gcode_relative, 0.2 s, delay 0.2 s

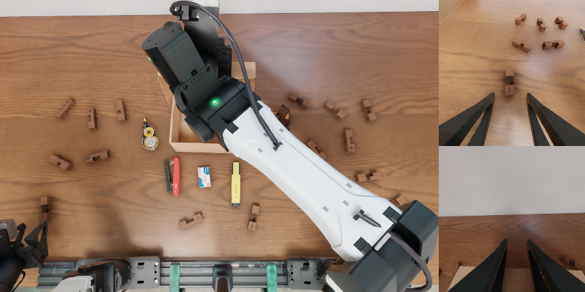R 467 33 272, 89 -4 -45, -4 -100 1, 32. L 108 462 57, 76 7 -65, 10 -99 1, 51. Camera 145 4 705, 25 1 -97, 0 -100 -1

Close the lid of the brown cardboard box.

T1 G91 G1 X0.0 Y0.0 Z0.0 A0.0 B0.0 C0.0 S31.5
T2 G91 G1 X-0.4 Y-1.5 Z-0.5 A-0.2 B0.1 C0.2 S52.1
